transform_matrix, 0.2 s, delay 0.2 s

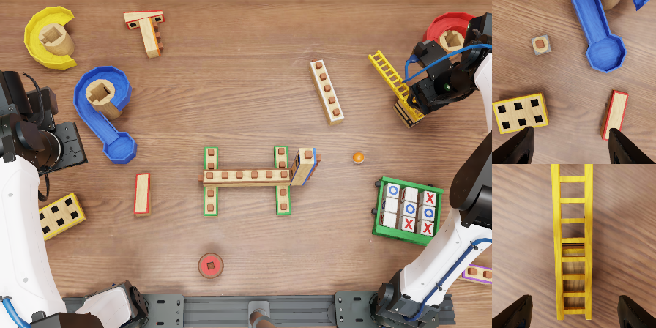R 441 -362 99, 22 10 -97, 48 -88 2, 56. L 272 345 221, 30 8 -95, 30 -95 2, 49. Camera 26 42 910, 31 -2 -95, -1 -100 2
right matrix: 0.847 0.483 0.220 0.441 0.474 -0.875 0.096 -0.362 0.239 0.023 -0.971 0.099; gripper: 0.056
left matrix: 0.905 0.301 0.301 0.272 0.291 -0.954 0.078 0.345 0.310 0.017 -0.951 0.221; gripper: 0.049

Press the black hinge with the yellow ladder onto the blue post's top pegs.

right matrix: 0.840 0.501 0.209 0.440 0.486 -0.865 0.123 -0.360 0.243 -0.002 -0.970 0.093
left matrix: 0.905 0.300 0.301 0.273 0.291 -0.954 0.078 0.345 0.310 0.017 -0.951 0.221; gripper: 0.050
